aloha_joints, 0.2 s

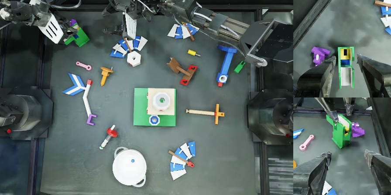R joints -38 44 -21 83 36 -101, 313 152 113, -3 92 -38, 100 5 4, 52. L joints 64 -10 41 -24 34 40, 299 273 104, 30 -39 -87, -77 -64 2, 34. Camera 2 -4 694, 9 2 -100, 1 -100 -2
[1.124, -0.171, 0.716, -0.410, 0.588, 0.696, 0.56, -0.663, 0.771, -0.372, 1.456, 0.622, -1.760, 0.87]

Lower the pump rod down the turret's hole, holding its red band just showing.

[1.128, -0.190, 0.712, -0.400, 0.611, 0.686, 0.56, -0.663, 0.771, -0.372, 1.456, 0.622, -1.760, 0.87]
